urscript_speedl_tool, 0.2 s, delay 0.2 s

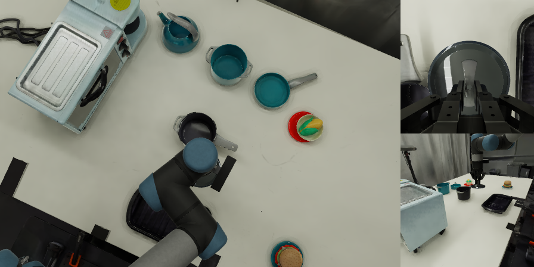R -1 1201 101, -1 100 -1, -48 -1 -88, 12. Camera 1332, 0 99 16, 100 0 0

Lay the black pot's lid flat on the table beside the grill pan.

speedl(in_tool([-0.002, -0.003, 0.111, 0.00, 0.00, 0.00]), a=5)
rq_move(255)
